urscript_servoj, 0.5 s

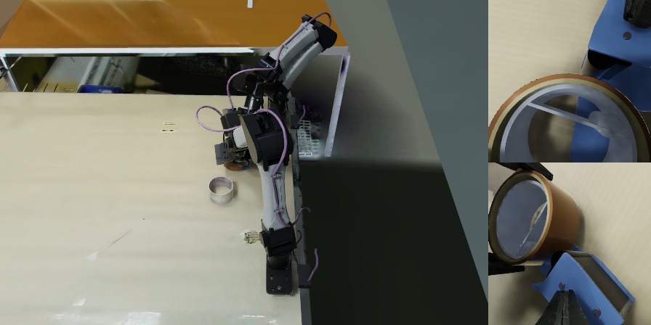R joints 38 36 10 -26 -20 25, 117 -161 67, 24 63 -74, 42 -75 -51, 0. L joints -68 106 55 -5 8 9, 145 -75 45, 9 -56 -82, -98 -18 2, 86. Camera 64 978 1099, 3 -70 -72, -100 -4 0
servoj([0.6710, 0.6282, 0.1808, -0.4588, -0.3536, 0.4390]) # right
rq_move(255) # right
servoj([-1.1804, 1.8575, 0.9589, -0.0799, 0.1315, 0.1646]) # left
rq_move(10) # left

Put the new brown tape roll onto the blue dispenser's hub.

servoj([0.6829, 0.6289, 0.1785, -0.4817, -0.3210, 0.4430]) # right
servoj([-1.1909, 1.8847, 0.9639, -0.0787, 0.1073, 0.1575]) # left
rq_move(126) # left
